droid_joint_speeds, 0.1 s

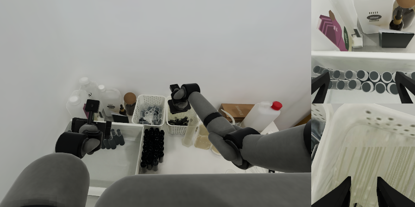R joints -17 -5 -16 -70 14 62 9, 600 -62 73, 39 9 -91, 23 -97 1, 33. L joints 35 32 17 -149 23 60 9, 433 294 176, 74 15 -66, 1 -98 -21, 89. Torso joints 709. Base. Camera 63 57 696, 69 -2 -73, -1 -100 1

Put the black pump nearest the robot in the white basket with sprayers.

[0.00, 0.00, 0.00, -0.01, 0.00, 0.00, 0.00, 0.62, 0.00, 0.00, 0.00, 0.00, 0.00, 0.00, 0.00, 0.01, 0.000, 0.000, 0.000, 0.00]
